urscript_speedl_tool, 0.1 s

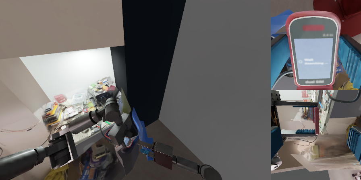R 37 573 237, -89 21 41, 19 98 -8, 74. L -53 585 279, 18 98 -9, -43 0 -90, 51. Base. Camera 757, 0 58 81, 100 0 0

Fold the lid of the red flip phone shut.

speedl(in_tool([0.000, 0.000, 0.000, 0.00, 0.00, 0.00]), a=5) # right
rq_move(19) # right
speedl(in_tool([0.000, 0.000, 0.000, 0.00, 0.00, 0.00]), a=5) # left
rq_move(218) # left
set_base([0.000, 0.000, 0.00])
